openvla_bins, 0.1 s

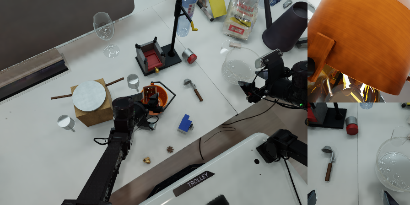R 309 -76 637, -40 -38 84, 86 -48 19, 63. L -15 -27 728, 42 -55 72, -88 -6 46, 55. Camera 771, 1 -37 -93

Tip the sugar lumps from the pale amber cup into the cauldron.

128 128 128 128 128 128 184 127 126 128 118 139 115 125
